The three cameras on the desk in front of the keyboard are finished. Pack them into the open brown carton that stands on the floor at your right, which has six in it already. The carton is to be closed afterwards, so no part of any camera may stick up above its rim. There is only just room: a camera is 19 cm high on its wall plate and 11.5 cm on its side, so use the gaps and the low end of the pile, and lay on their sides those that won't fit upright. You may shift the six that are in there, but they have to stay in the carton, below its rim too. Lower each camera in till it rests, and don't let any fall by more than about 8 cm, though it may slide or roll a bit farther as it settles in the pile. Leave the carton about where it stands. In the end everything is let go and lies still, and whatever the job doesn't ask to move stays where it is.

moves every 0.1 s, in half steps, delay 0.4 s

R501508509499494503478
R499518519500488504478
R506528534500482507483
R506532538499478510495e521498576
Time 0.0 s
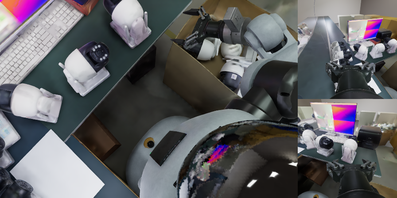C580 R525713350426557536542498591102e633674251 L396677199463557573589500545102e506646110

R507540549500474512500e518502596
R506544547499468514500
R505550553498462517500
R503554554498460517500
R499556554498460517500
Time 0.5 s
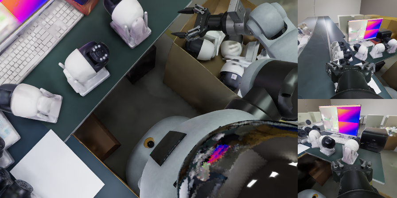C580 R524717356417551524528500596081e635675264 L396677199463557573589500545102e506646110

R493556548498462517500
R490554543497468515500
R487550538498472513500
R485544530499476510500e441502601
R481538527499480510500e443496593
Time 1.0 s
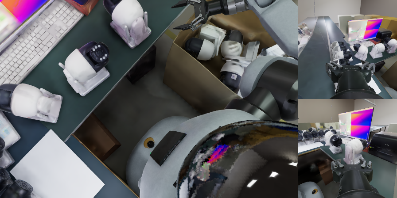C580 R523728365407536491491502600081e631680294 L396677199463557573589500545102e506646110

R488538519498484504500
R487532514498488504500
R492516509499494503500
R499508505
hold
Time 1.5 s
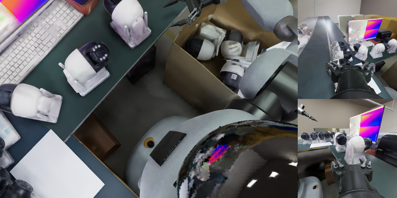C580 R520738371409526468467500594081e616683318 L396677199463557573589500545102e506646110

hold
hold
R472506495503494501500
R443512489503488501500
R447508489501490502500
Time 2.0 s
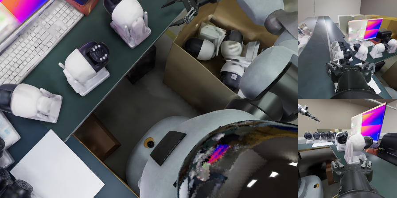C580 R518742373410524464463501593081e609684324 L396677199463557573589500545102e506646110

R450512485500490500500
R442520480499486498500e456494539
R451512482498488501500e464488537
R457514481500488500500
R450518478501484497500
R452510477500488500500
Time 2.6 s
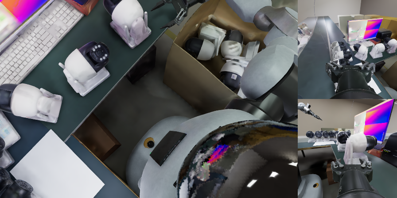C580 R507744370413524457456500590081e602685329 L396677199463557573589500545102e506646110

R459512477500488500500
R461518472500488500500
R465510476500490500500
R479506484500494500500
R484506488500494500500
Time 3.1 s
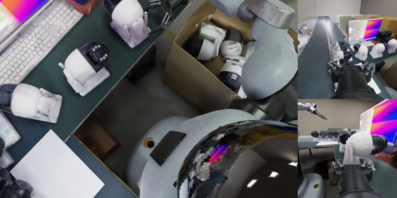C580 R495747365418524448446500584081e592684336 L396677199463557573589500545102e506646110

R487504489500496500460
R494504494499498498460
R501502497500500500464
R502502499500500500475
R500502500500500500475
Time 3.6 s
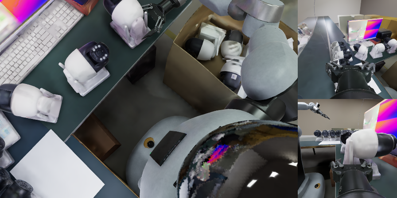C580 R489749361422524442441499580076e586683339 L396677199463557573589500545102e506646110

R500502500500500500475
R502492499
R500480500
R500456500
R497436502501500502476
R496450500502500503477
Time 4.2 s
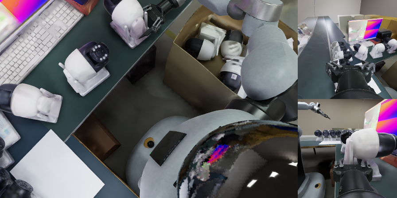C580 R489749360422524442440500580061e586682340 L396677199463557573589500545102e506646110

R495476499502498503477
R495492499
R494494501
R494492501
R494492501
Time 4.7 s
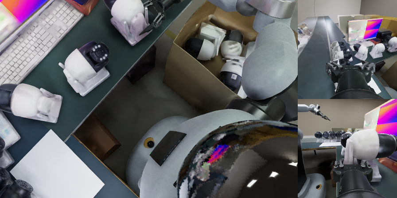C580 R490741360422525442440500580059e592679340 L396677199463557573589500545102e506646110

R496494500
R496496500
R497496499
hold
hold
hold
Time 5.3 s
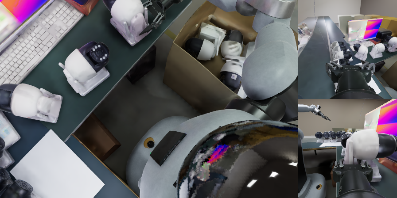C580 R489741360423525442440500580059e592679340 L396677199463557573589500545102e506646110

hold
R518488499503500498490
R534478494507498496490
R558470492513494490490
R570468489518490487490
R595474489525486483490
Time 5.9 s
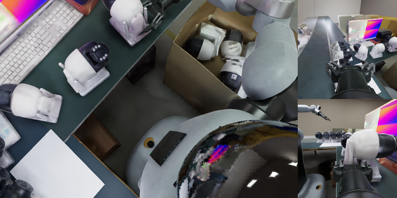C580 R489740360423525442440499580059e594677341 L396677199463557573589500545102e506646110

R610480490529484483490e581388508
R625494492534482478490e575376505
R631506495538480473490
R628518497538480473490
R621518502539480475490
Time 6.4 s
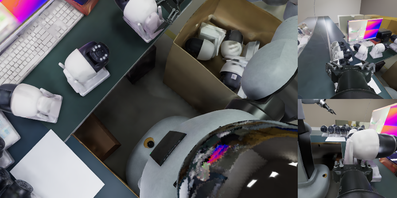C580 R506733359429541442434493575059e610662341 L396677199463557573589500545102e506646110

R620528504538480473490
R617530506537478472490
R613532511537480472490
R610532515536480474490
R612536518536480474490
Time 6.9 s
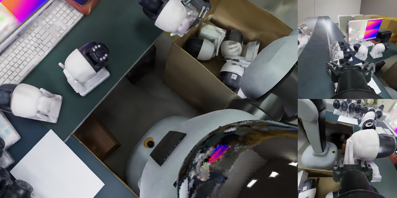C580 R536736361450573453421484560059e623632341 L396677199463557573589500545102e506646110

R612540521536482474490e482426497
R611544524536482474490e479440500
R615548526537482472490
R614552529535482473490
R610552531534482475490
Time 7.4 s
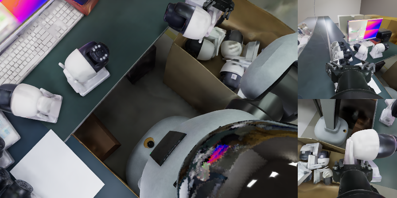C580 R563744368475594477409485539059e623609340 L396677199463557573589500545102e506646110

R600554532529486478490
R590554528524488481490
R573552530520490486490
R567546528518492487490
R548540523513494490490
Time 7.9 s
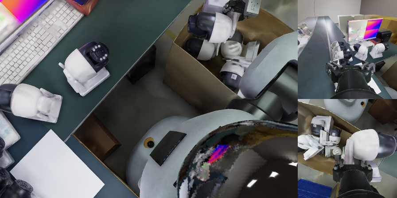C580 R589756378497600508402495521059e620602341 L396677199463557573589500545102e506646110

R539538515509496492490
R524522509504498495490
R516508504
R510500506
R507498505
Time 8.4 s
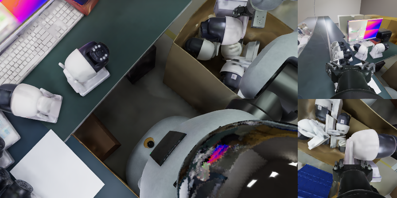C580 R603768384505597523401502513059e621610342 L396677199463557573589500545102e506646110

R506498503
R507498505
R506498503
R506498503
R505500501
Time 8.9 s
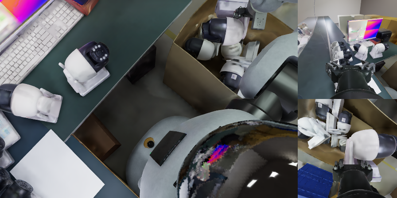C580 R604770385506597524401503513059e621613342 L396677199463557573589500545102e506646110

hold
hold
hold
hold
hold
R500516500
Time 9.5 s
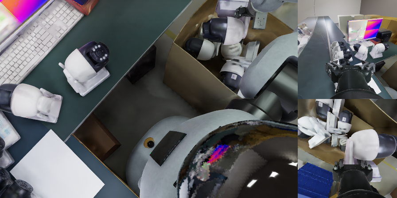C580 R605770385507597524401504512059e621614342 L396677199463557573589500545102e506646110

R500532500
R501554497501498502490
R499566498
R502584496498498504490
R502596499498496504490
R502606503499496503490
R496610505
R494604506
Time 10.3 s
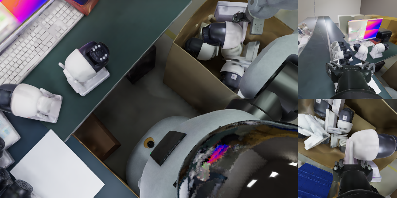C580 R606781384506597524401503510059e623625341 L396677199463557573589500545102e506646110

R497598506
R497590506e483600466
R499584503e478592466
R498572504
R500564504
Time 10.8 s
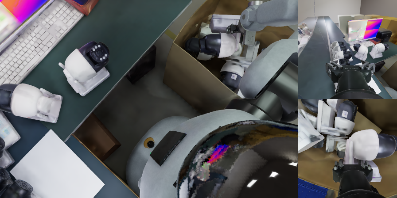C580 R607807384504597524400502507059e623651336 L396677199463557573589500545102e506646110

R497552506
R499546503
R498536504
R499530503
R497516502
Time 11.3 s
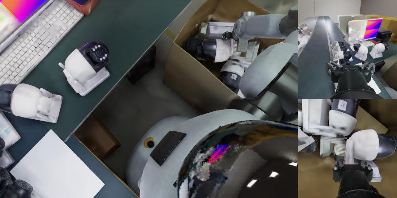C580 R607826384504597524400502508059e617671330 L396677199463557573589500545102e506646110

R497506502
R495500503
R493500500
R493500500
R495500499
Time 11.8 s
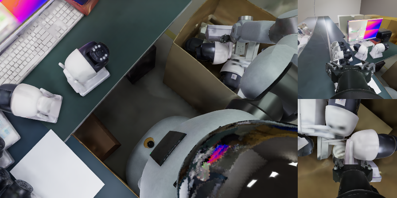C580 R607833385504597524400502508059e612679328 L396677199463557573589500545102e506646110

hold
hold
R496504500499500503490
R495510499
R499512498499500503490
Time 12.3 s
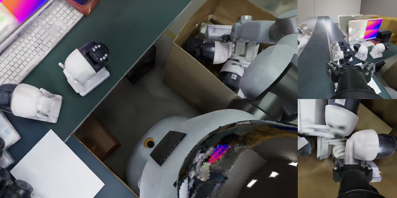C580 R607833385504597524400502508059e611679328 L396677199463557573589500545102e506646110

R501512497
R503512501
R503510501
R499512498
R502512499
R502512499
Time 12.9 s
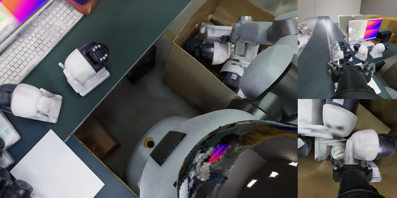C580 R606835384502597523400500508059e610681327 L396677199463557573589500545102e506646110

R500500500
R500500500
R502502503
hold
hold
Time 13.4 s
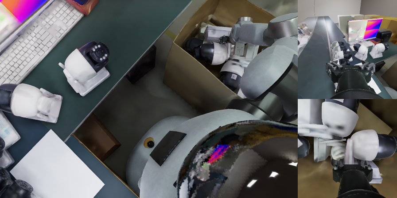C580 R606837384502597523400500508058e607684326 L396677199463557573589500545102e506646110

hold
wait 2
R500500500500500500521
R500500500500500500521
R500500500500500500518
R502500499500500500506
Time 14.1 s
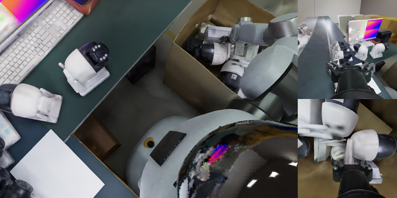C580 R606837384502597523400500508058e607683326 L396677199463557573589500545102e506646110

hold
hold
hold
R500484496
R500468493
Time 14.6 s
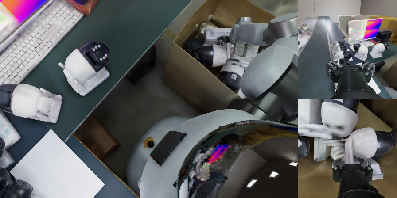C580 R606837385502597523400500508078e608682327 L396677199463557573589500545102e506646110

R499446487
R494432482
R492414479
R490400475
R491384480
R491372484
R476368486490508510500
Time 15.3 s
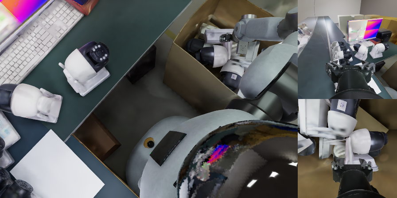C580 R607825383502597524400500509078e618670330 L396677199463557573589500545102e506646110

R464370482483518519500
R457378481480524525500
R458388476477528527500
R460400467477530527500
R465408463476530526500
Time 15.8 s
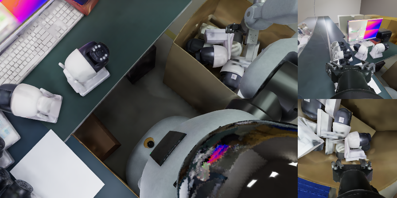C580 R604795380498598520401495515078e625638338 L396677199463557573589500545102e506646110

R463420457476530526500e454420517
R461424460477532527500e457432513
R460432454476530526500
R460436451477532527500
R452440449477532527500
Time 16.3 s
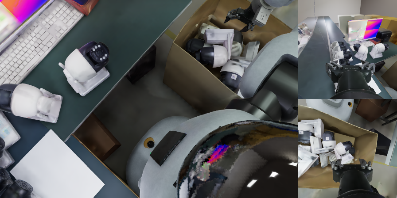C580 R591768374475597504414476544078e618610344 L396677199463557573589500545102e506646110

R451446447477532527500
R445450449476532530500
R443454445475532528500
R438458446475532528500
R435460443476534530500
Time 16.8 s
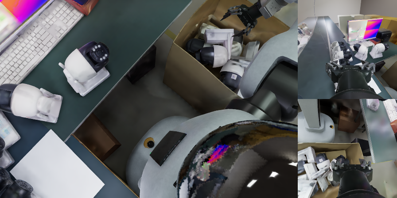C580 R579751364451587496438468572078e611598345 L396677199463557573589500545102e506646110

R433468440476534530500
R425470435476534530500
R410470437475534533500
R406472434475532533500
R397478430475532533500
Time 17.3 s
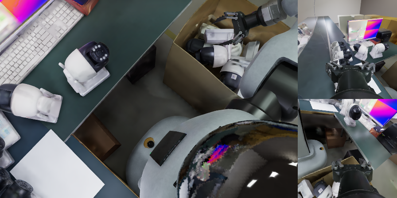C580 R564740352429571498471473592078e613597344 L396677199463557573589500545102e506646110

R390480430475534533500
R380486421478526526500
R377490419483520522500
R373494421489510513500
R375502420494502506500
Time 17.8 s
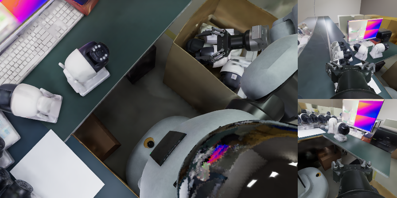C580 R542734338414550511506489599078e625608337 L396677199463557573589500545102e506646110

R369502430
R369504433498498504500
R366508441
R367510445
R371510452
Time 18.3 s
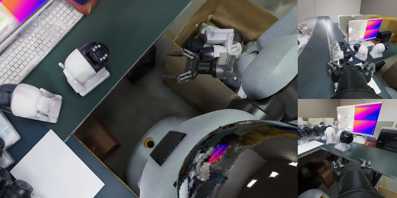C580 R513735321411542518519499598078e622631342 L396677199463557573589500545102e506646110

R377514460e441612486
R390514474e445596481
R403516480
R421514488
R433508492499504503500
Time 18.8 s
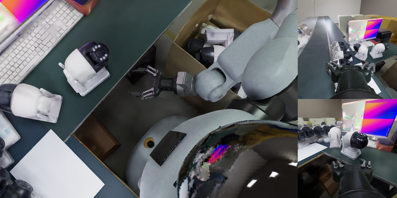C580 R482739308411542517518499598078e609658344 L396677199463557573589500545102e506646110

R453510499499508503500
R465510495499510503500
R483506498500508500500
R494502494
R500500496
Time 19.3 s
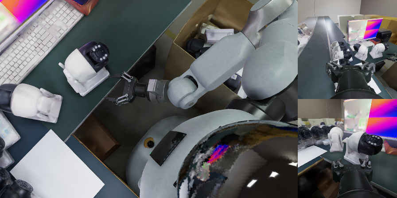C580 R461742304411541518520500598078e596676341 L396677199463557573589500545102e506646110

R500500496
R499500494
hold
hold
hold
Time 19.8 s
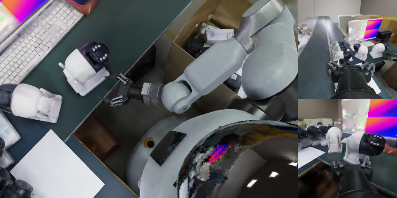C580 R458744305411541522524499597078e593680339 L396677199463557573589500545102e506646110

hold
R472508500499514503500
R445518502499528503500
R455516494499518503500
R461514504502520503500
R454516520503530505500
R438512513503532510500
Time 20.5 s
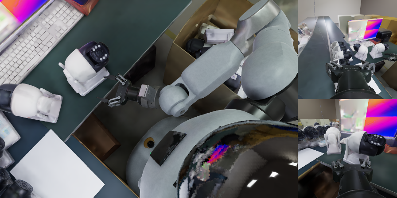C580 R455744305413540528531500595078e589684336 L396677199463557573589500545102e506646110

R442514524506534510500e437562416
R451514531508534509500e444554415
R457514534507534508500
R463512535508528507500
R467508535508526507500
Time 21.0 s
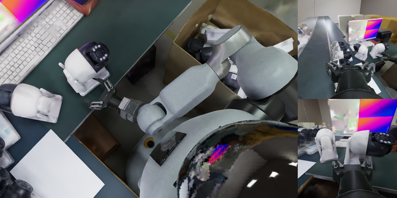C580 R442747307420534549552501585078e574699323 L396677199463557573589500545102e506646110

R479506531507520505500e466518446
R482502524506514503500e478514450
R496508516503508501460
R498504508502504499460
R502502503502502499467
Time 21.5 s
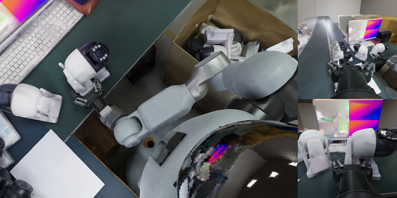C580 R432749314433525570572501569078e560708306 L396677199463557573589500545102e506646110

R499500498500500500477
R500502500500500500477
R500502500500500500477
R500490500
R500480500
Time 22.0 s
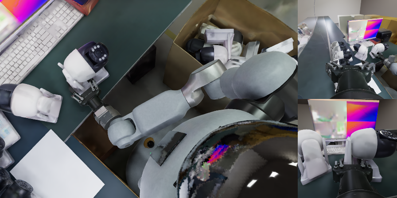C580 R431749317436523574576501565059e558709301 L396677199463557573589500545102e506646110

R498456501
R498434504
R496448505e515504489
R496472505e513504486
R502494503
R499492503
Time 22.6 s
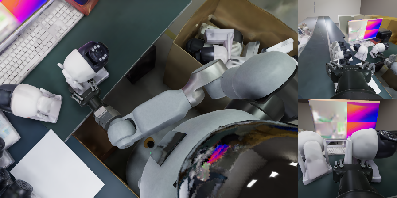C580 R432745316437524573576500565059e559709301 L396677199463557573589500545102e506646110

R498490504
R498490504
R498492504
R499494503
R499496503
hold
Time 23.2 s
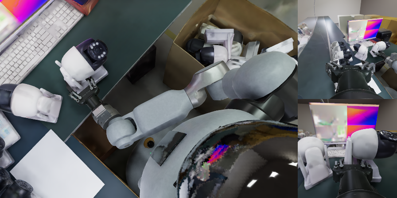C580 R431741316436524573576501565059e560710300 L396677199463557573589500545102e506646110

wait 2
R507490517501498497490
R515482533500494493490
R522474559499492491490
R527468570498490489490e559482547
R545468585498488485490e579472556
